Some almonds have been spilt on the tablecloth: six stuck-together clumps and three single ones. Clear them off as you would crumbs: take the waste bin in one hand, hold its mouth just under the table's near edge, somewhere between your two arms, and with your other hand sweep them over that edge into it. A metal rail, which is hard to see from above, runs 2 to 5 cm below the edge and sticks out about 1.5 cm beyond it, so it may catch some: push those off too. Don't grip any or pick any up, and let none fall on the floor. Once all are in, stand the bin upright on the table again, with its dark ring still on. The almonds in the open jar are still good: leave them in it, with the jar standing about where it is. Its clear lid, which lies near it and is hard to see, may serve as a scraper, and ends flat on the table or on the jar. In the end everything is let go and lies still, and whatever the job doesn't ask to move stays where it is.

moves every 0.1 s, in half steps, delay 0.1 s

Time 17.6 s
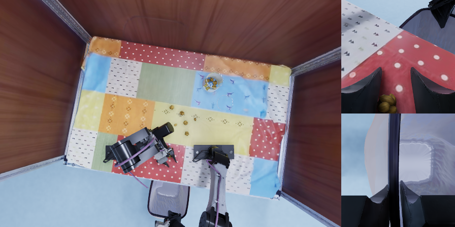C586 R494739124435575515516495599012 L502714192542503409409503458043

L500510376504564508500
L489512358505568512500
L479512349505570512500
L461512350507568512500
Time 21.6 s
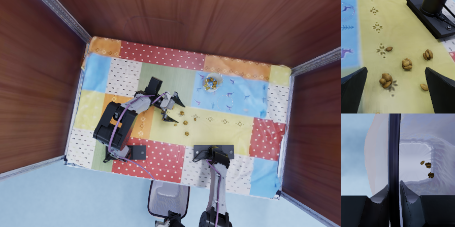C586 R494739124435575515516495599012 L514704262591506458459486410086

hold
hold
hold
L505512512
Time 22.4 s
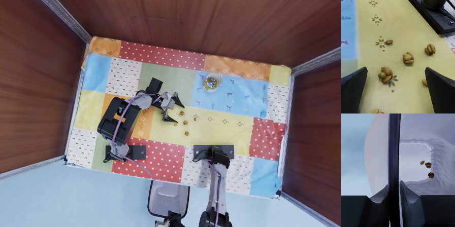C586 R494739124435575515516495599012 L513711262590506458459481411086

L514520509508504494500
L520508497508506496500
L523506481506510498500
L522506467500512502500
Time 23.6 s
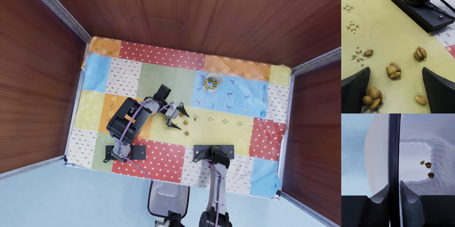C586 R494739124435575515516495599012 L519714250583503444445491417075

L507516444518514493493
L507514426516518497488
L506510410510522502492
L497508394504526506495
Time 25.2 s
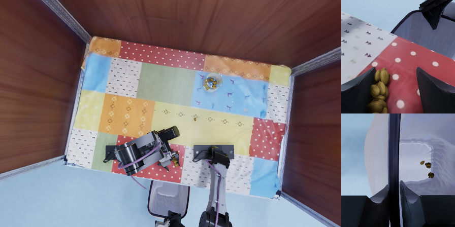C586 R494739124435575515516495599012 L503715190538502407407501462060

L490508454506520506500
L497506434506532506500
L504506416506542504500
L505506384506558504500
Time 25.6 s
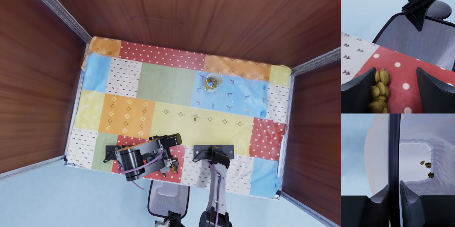C586 R494739124435575515516495599012 L500715182524503403403501476060

L497506360506566504500
L481506351506568502500
L467504351504566502500
L466502377502552500500
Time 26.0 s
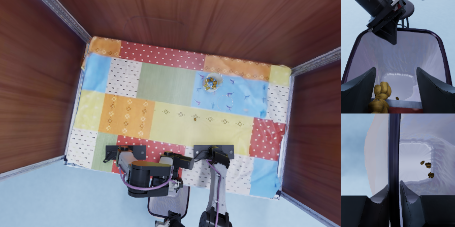C586 R494739124435575515516495599012 L495715156480505402402499520060

L469500399502542498500
L485470441500524498500
L501442470500512496500
L527436517498490492500
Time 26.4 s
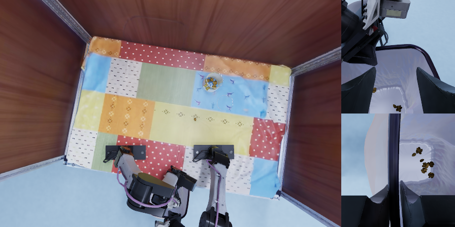C586 R494739124435575515516495599012 L488715145463506407407491536060

L556430547493474482500
L567452597495454484511
L556476632498440492511
L541486650500432494514
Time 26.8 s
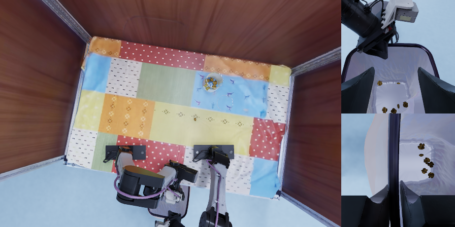C586 R494739124435575515516495599012 L496708156482506402402497518067

L531488655500428494508
L529486655502426490513
L531488655502424490509
L547488654503432488505
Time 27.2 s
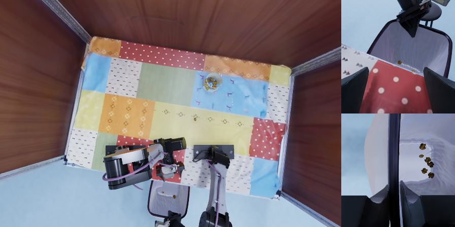C586 R494739124435575515516495599012 L503707187533506406406495467086

L559490651504440490500
L569488651506452492500
L581488654504460492500
L584490658506468492500
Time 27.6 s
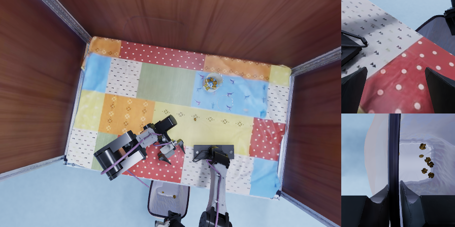C586 R494739124435575515516495599012 L512707213562506422422496437086

L580490658504470494500
L569490657506474492500
L561490657504476494500
L548490632502480498500
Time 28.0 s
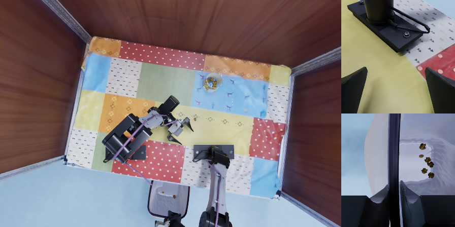C586 R494739124435575515516495599012 L523707239575506435435499424086

L537490608500486498500
L523490563500492500500
L516494533
L511494514
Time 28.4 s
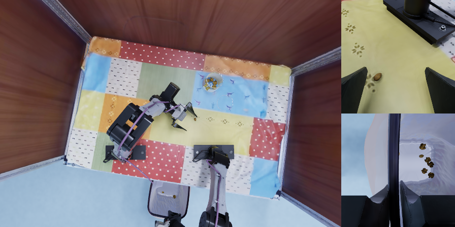C586 R494739124435575515516495599012 L527707251580506440440500420086

L511494512
L511494512
L513494511
L510494510
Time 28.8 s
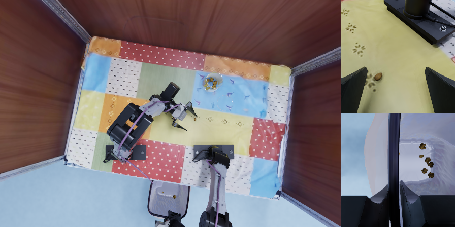C586 R494739124435575515516495599012 L527706252580506440440500420086

L506496506
hold
hold
hold
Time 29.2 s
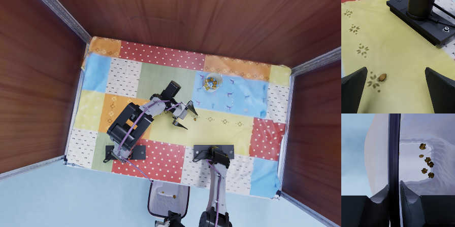C586 R494739124435575515516495599012 L528706253580506440440500420086

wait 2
L502524498
L502546498
L498554496
L496546492
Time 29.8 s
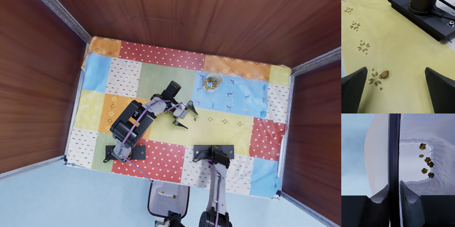C586 R494739124435575515516495599012 L528712253580506440440501420086

L495528478496504502500
L492518462496506502500
L487512437496512502487
L482510413496516502487
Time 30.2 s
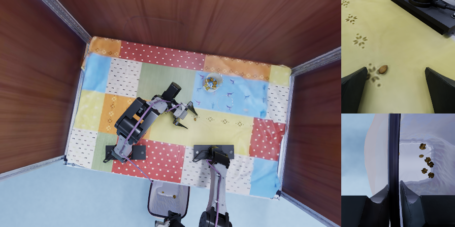C586 R494739124435575515516495599012 L529715251579506439438501421081

L476508405498516502478
L471508403500516502485
L468508405502514506478
L468508409502514506485
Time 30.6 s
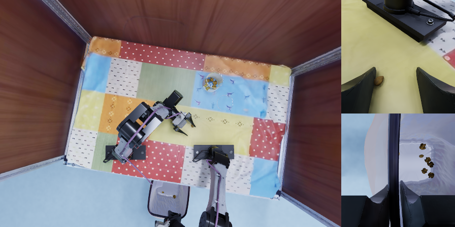C586 R494739124435575515516495599012 L526715237572502431431500428054

L466508414504514506479
L464508416504512506486
L456508408504516506491
L449508396502518508500
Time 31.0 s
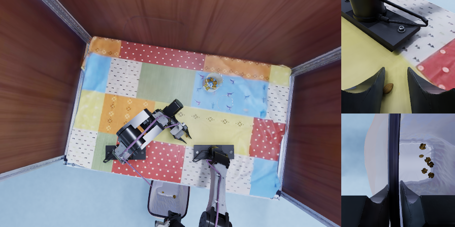C586 R494739124435575515516495599012 L522715224565502424424501435032

L445508390504522506500
L439508389504524506500
L433508387504526506500
L429508385506530506500
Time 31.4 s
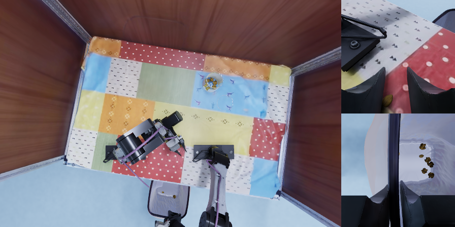C586 R494739124435575515516495599012 L515715209555502417417500445032

L431508401506526504500
L438508419506522504500
L449508440506518504500
L456508450504514508500
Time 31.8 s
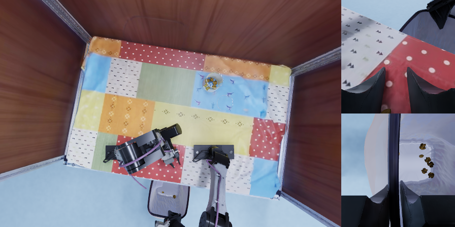C586 R494739124435575515516495599012 L506715192539502408408501461031

L468506453506516506500
L472506451506518506500
L479506431506532506500
L486506413506542504500
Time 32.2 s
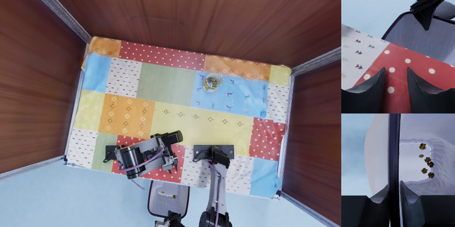C586 R494739124435575515516495599012 L503715185529503404404501471031

L484506381506556502500
L479506361504564502500
L459506352504566506500
L451504356504564506500
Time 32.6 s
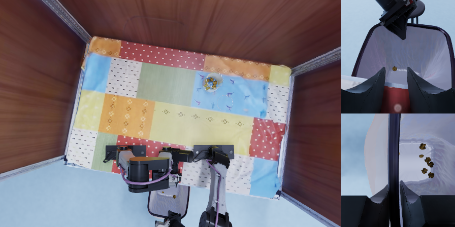C586 R494739124435575515516495599012 L500715164494504400400502506031

L449502384504550506500
L454502410502540500500
L472474453500522500500
L487448481500510498500
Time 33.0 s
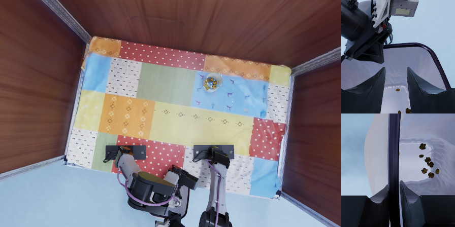C586 R494739124435575515516495599012 L492715144464506407407496536031

L513438525498490492507
L541434556493474482507
L553454606493452482516
L543480642498440492512
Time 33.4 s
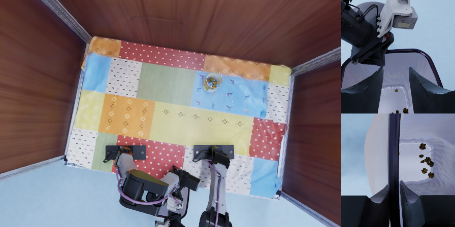C586 R494739124435575515516495599012 L497707152476506403403499524043

L523492657500430498521
L514492660500426496515
L509492658500424494523
L511494656500424496515
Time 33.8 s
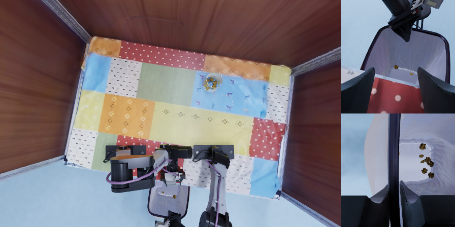C586 R494739124435575515516495599012 L503707180520506402402497480070

L521494653500428496517
L529494653502434494509
L527494651502440494505
L529492653504446494500
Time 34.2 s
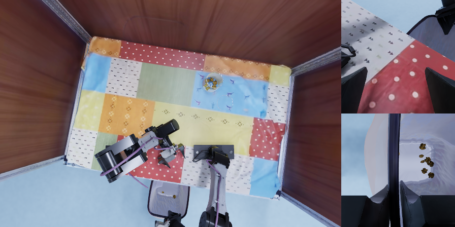C586 R494739124435575515516495599012 L509707207559506419419496441086

L525492659504450494500
L518496661504452496500
L501496658506454494500
L491496655506456494500
